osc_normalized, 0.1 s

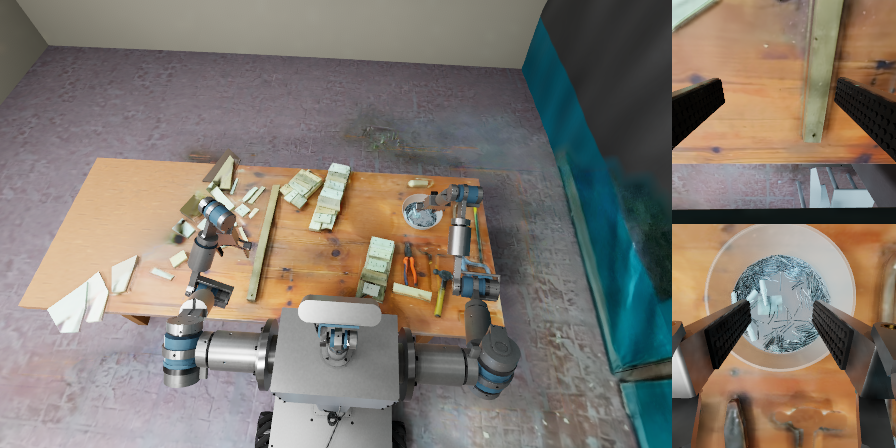R 699 -352 98, 40 1 -92, 1 -100 -1, 56. L 412 412 136, 1 0 -100, 1 -100 0, 93. Camera -159 -1 1385, 51 2 -86, 6 -100 1

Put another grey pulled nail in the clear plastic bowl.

[-0.085, 0.110, -0.020, 0.027, 0.036, -0.034, -0.22, 0.000, 0.000, 0.000, 0.000, 0.000, 0.000, -0.98]
